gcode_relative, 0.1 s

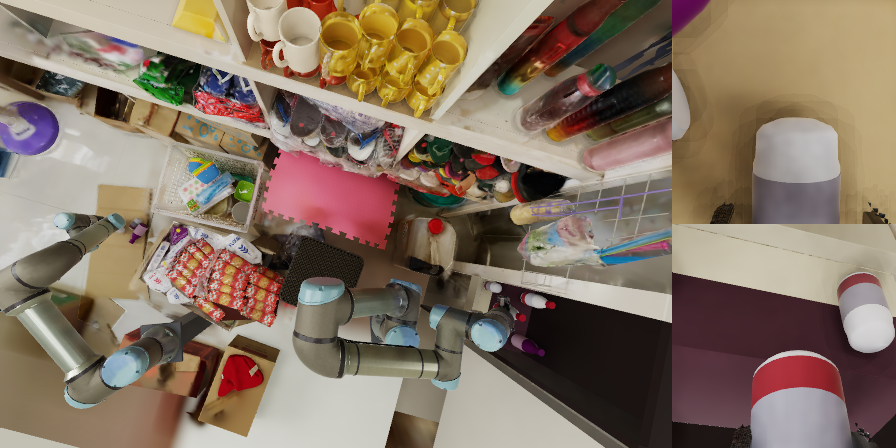R 81 -830 667, -5 -67 -74, 100 -9 2, 46. L 550 910 28, 1 1 -100, -47 88 0, 62. Camera 372 -226 1601, 6 -5 -100, -8 -100 4

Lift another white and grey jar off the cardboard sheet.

T1 G91 G1 X-0.4 Y-5.1 Z-2.6 A0.0 B-0.2 C1.4 S7.0
T2 G91 G1 X0.0 Y0.0 Z0.0 A0.0 B0.0 C0.0 S21.7
